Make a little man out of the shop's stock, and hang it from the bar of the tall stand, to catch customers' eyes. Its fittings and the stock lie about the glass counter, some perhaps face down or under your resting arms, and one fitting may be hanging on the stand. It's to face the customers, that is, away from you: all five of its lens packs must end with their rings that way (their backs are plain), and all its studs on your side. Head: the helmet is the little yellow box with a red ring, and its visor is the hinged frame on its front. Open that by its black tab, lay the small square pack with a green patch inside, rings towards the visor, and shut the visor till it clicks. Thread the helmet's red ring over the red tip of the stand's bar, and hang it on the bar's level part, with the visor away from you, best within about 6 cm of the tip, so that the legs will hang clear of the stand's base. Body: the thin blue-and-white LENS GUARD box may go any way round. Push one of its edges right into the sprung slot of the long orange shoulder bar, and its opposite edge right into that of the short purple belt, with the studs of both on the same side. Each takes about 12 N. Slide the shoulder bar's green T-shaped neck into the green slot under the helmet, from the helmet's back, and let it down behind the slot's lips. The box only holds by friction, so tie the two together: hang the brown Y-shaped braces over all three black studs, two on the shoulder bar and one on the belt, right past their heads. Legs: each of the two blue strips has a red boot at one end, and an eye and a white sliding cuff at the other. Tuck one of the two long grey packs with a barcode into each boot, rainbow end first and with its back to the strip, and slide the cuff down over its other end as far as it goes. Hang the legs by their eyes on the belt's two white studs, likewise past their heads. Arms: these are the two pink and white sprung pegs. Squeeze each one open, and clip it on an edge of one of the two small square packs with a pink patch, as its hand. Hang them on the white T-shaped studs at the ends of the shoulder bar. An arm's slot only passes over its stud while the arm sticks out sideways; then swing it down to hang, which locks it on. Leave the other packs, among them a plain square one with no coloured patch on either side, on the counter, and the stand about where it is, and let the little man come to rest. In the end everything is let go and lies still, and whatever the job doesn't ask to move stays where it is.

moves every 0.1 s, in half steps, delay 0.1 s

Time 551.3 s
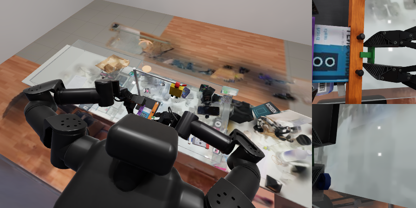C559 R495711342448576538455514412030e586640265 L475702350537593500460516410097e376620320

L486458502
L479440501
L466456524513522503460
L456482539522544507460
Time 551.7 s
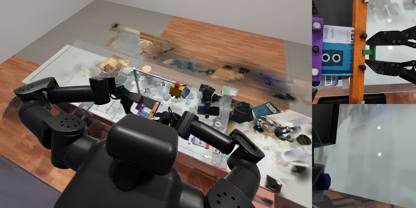C559 R495711342448576538455514412030e587639263 L472693351537593501453519414091e373616318

R535488479499492502490 L439512551526554513460
R570476461499482504490 L437522557529560515460
R593470457503488502490 L433526559526562518473
R590466454505496504490 L437524560525564520484
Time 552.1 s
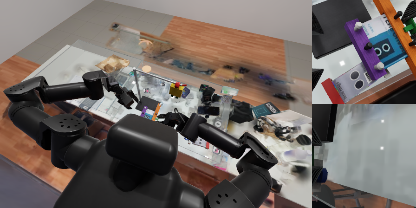C559 R506707336444575534462513408030e594634257 L459696361528596504418526449038e370613316

R549478470 L441520565523564519494
R516494492 L447520563521564519500
R494496498 L449516567519566521500
R494498498 L454512568517568521500
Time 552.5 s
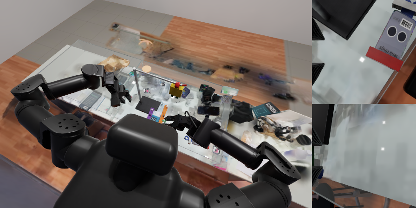C559 R513705332443574535462514408030e600630249 L445702373515598508401515500033e375616321

R496498499 L458510572512568520500e563540553
R496498499 L461508571509568517500e573534556
R496498499 L466512565504568514500
R496498499 L463506565503568515500
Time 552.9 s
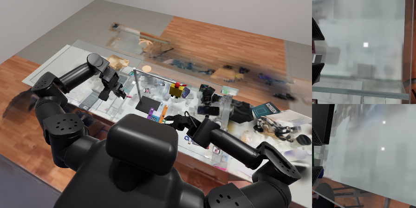C559 R513705332443574535462514408030e600630249 L433706386505599510413500549033e386621329

R496498499 L461502569500574516500
R496500499 L444502573499586520500e519434528
L427498582497602523500e507424521
L412490591494618523500e497426513
